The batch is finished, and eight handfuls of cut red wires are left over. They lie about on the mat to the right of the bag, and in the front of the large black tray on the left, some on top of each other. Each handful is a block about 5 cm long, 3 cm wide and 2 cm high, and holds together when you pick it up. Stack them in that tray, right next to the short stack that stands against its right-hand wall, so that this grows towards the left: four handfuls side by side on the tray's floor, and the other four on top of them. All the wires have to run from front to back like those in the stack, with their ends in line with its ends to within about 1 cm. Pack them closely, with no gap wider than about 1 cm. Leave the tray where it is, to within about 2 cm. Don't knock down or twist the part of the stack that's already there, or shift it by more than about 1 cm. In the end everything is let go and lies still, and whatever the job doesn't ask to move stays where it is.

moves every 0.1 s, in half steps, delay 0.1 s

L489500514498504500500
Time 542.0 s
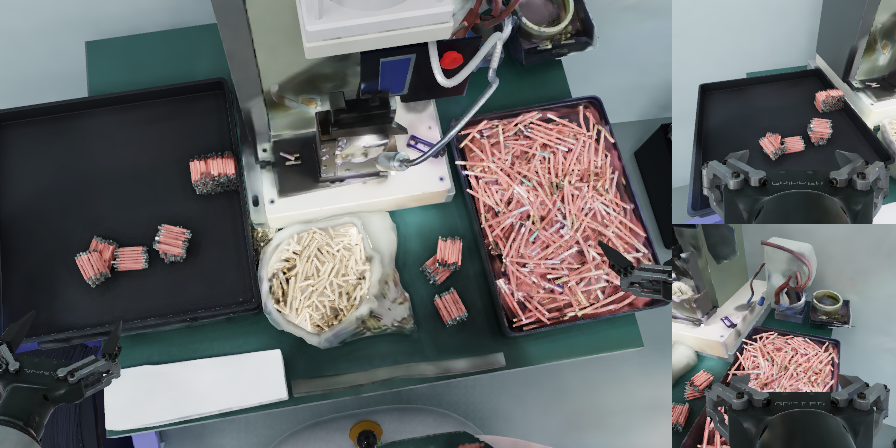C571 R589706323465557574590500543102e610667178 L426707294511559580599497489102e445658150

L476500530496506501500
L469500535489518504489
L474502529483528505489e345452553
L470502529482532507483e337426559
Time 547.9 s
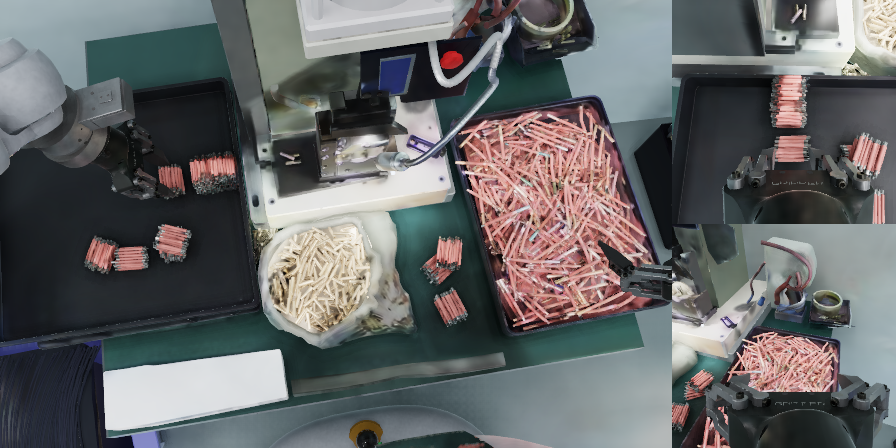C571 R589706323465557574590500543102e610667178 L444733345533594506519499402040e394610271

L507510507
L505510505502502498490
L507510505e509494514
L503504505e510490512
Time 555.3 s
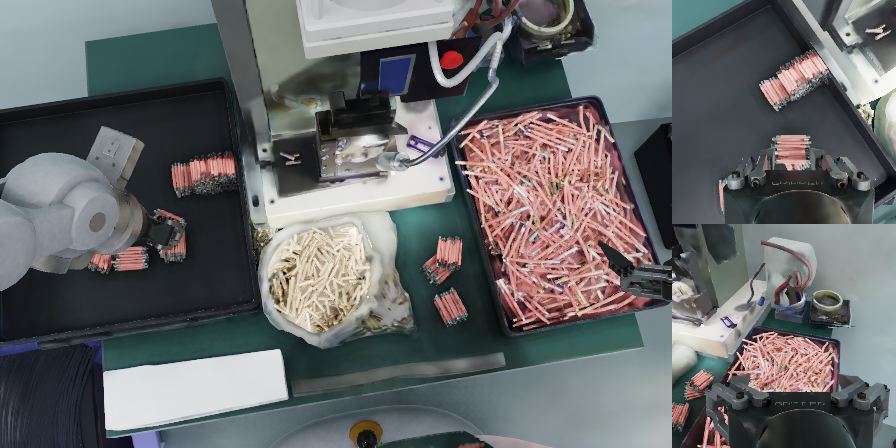C571 R589706323465557574590500543102e610667178 L445727327512597523591498459040e394588263

L478496530500538502490
L482498531502538502490
L481498533502536502490e537476538
L484502531500538500490e540478543
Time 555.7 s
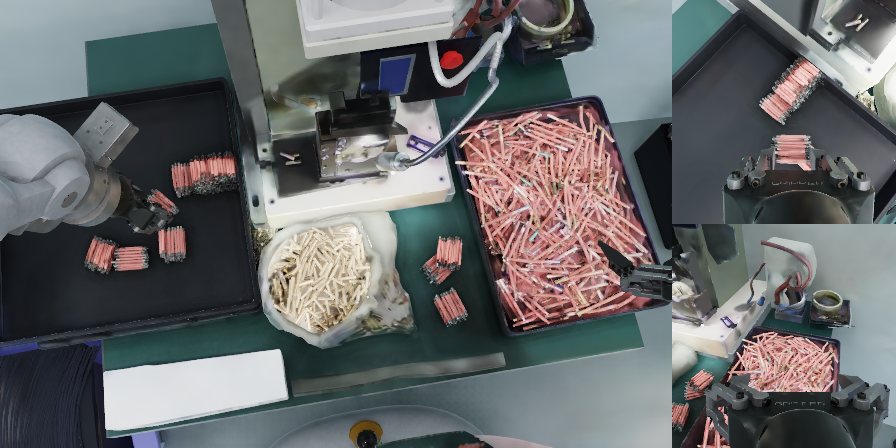C571 R589706323465557574590500543102e610667178 L442726332518597519576499435040e399584268

L479502533500540502490
L479506533502538502490
L484510529500538502490
L486514528500538500490
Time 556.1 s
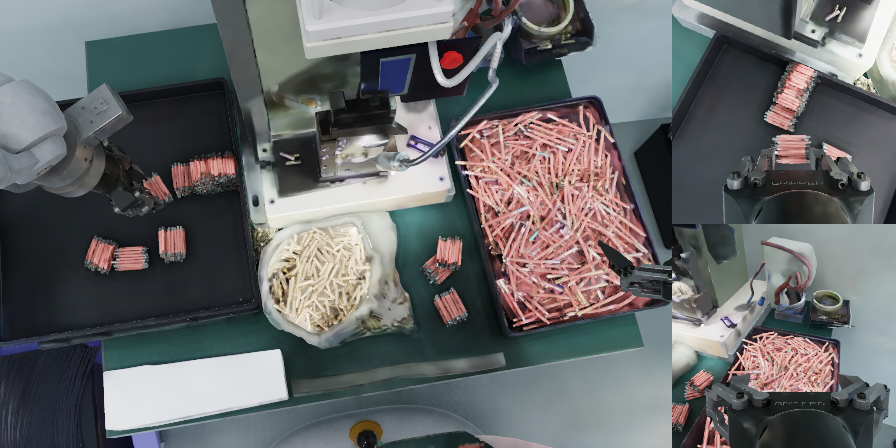C571 R589706323465557574590500543102e610667178 L440727338522597513553499415040e405582275

L488516530500538500490
L489520524500536502490
L491520523502534502490e513528527
L497514516500522500490e503522515
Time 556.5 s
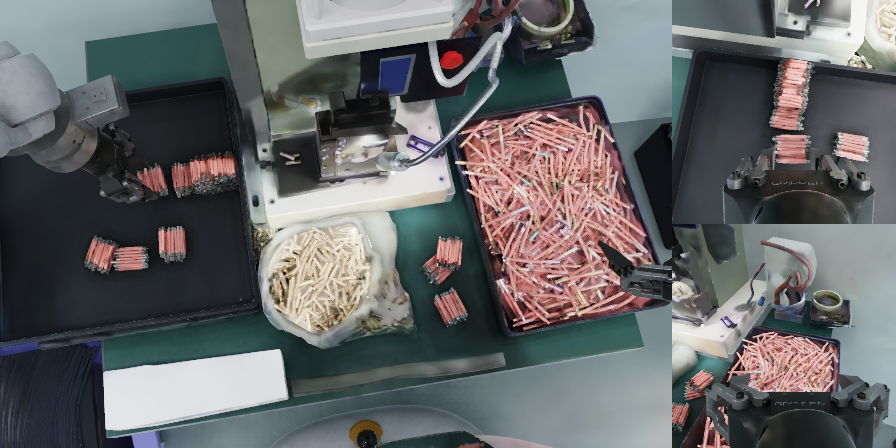C571 R589706323465557574590500543102e610667178 L438730343525597507528499404040e410586282

L500514508500510500490
L501514506
L504514503500504500490
L503514505
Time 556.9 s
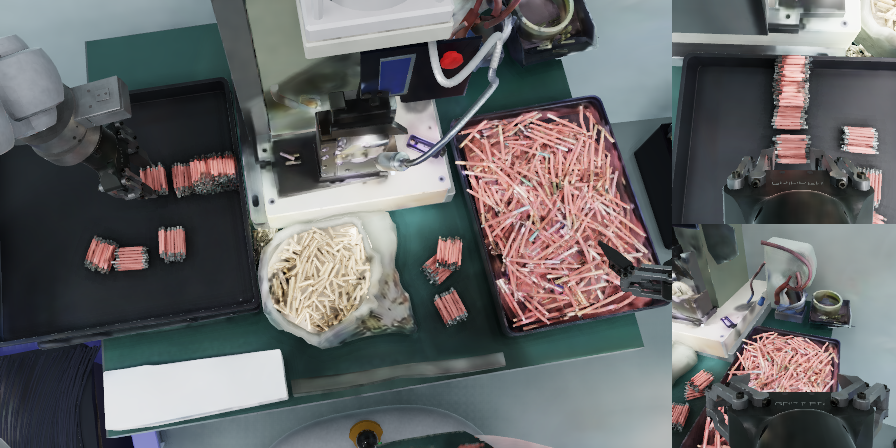C571 R589706323465557574590500543102e610667178 L438733344525597505520499402040e411589285

L503514505500504500490
L504514503500506500490
L502510502
L502504502
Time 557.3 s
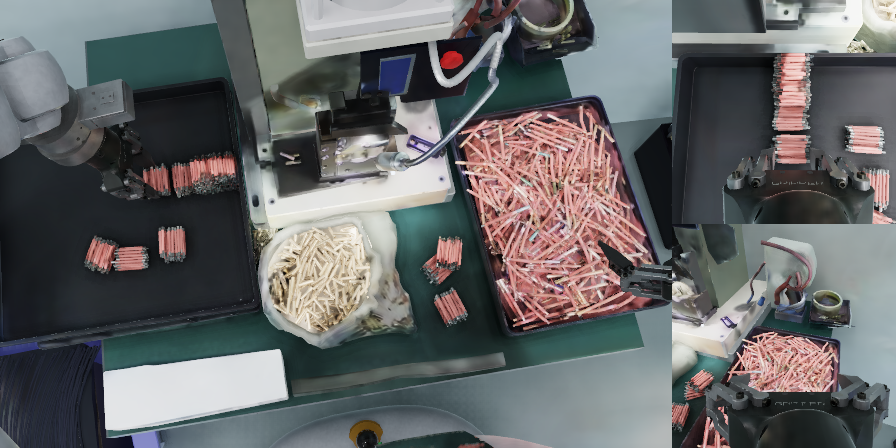C571 R589706323465557574590500543102e610667178 L438735345525597504518500402040e411591286

hold
hold
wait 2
L508502500
L512502500
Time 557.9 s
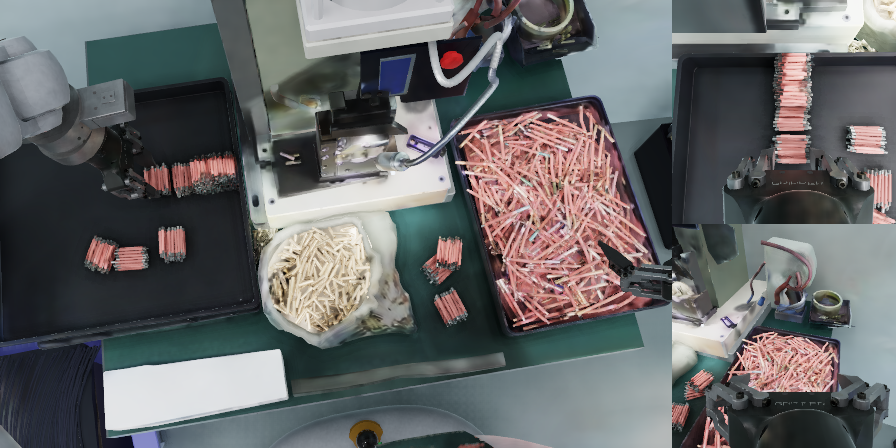C571 R589706323465557574590500543102e610667178 L438736345525597504517500401040e412591287

L510506500
L504510499
L500508498500500500514
L500502502500500500513
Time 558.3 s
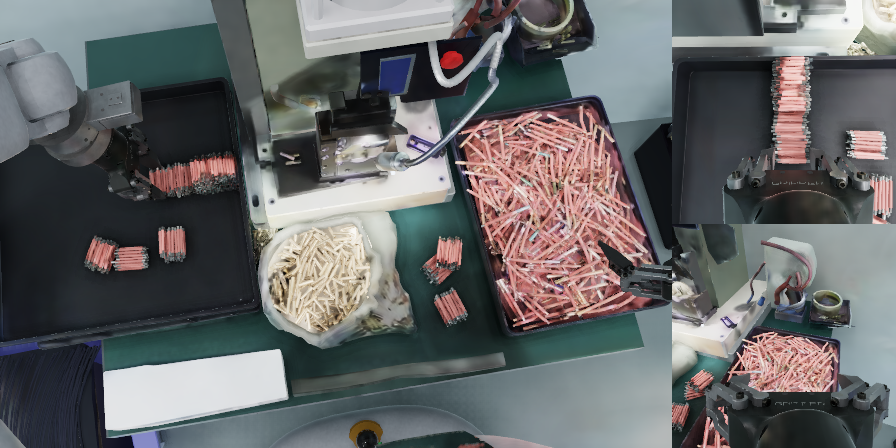C571 R589706323465557574590500543102e610667178 L440737345525597504517499401041e412592287

L500500502500498500511
hold
hold
hold
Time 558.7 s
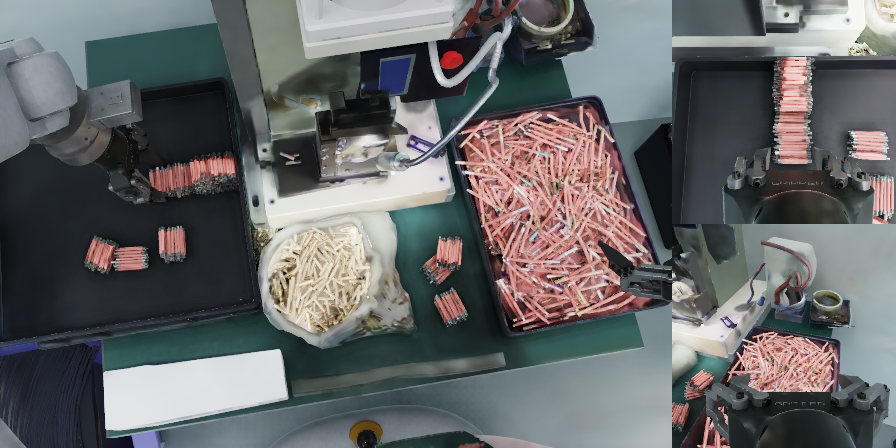C571 R589706323465557574590500543102e610667178 L440737345525597504517500401052e412592287

hold
L502484492
L503466486
L502462470500502500507
L503470452500502500507
L506484438500504500510
